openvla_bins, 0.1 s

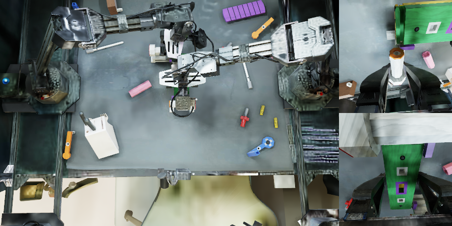R 42 -104 1024, 1 18 98, -100 2 1, 54. L -26 -226 1020, -31 25 92, -1 96 -26, 21. Camera 1039, -1 -18 -98

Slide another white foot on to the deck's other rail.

128 128 128 128 128 128 52 129 128 128 128 128 128 0
